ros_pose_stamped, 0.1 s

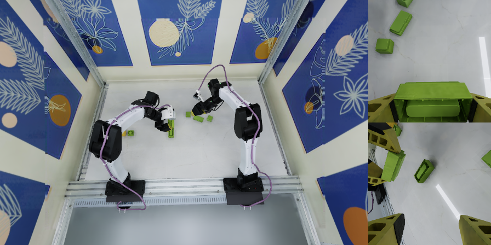R 373 -70 130, -17 72 -67, 53 -51 -68, 54. L 332 69 114, 6 -64 -77, -100 -1 -6, 63. Camera -167 -5 965, 51 0 -86, -2 -100 -1
right_pose: {position: {x: 0.3732, y: -0.0700, z: 0.1298}, orientation: {x: -0.867, y: -0.289, z: -0.038, w: 0.404}}
right_gripper: {position: 0.0536}
left_pose: {position: {x: 0.3322, y: 0.0693, z: 0.1140}, orientation: {x: 0.662, y: -0.668, z: 0.263, w: 0.216}}
left_gripper: {position: 0.0632}

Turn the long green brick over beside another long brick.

right_pose: {position: {x: 0.3748, y: -0.0797, z: 0.1033}, orientation: {x: -0.884, y: -0.350, z: 0.003, w: 0.311}}
right_gripper: {position: 0.0538}
left_pose: {position: {x: 0.3176, y: 0.0924, z: 0.0915}, orientation: {x: 0.687, y: -0.694, z: 0.149, w: 0.153}}
left_gripper: {position: 0.0218}
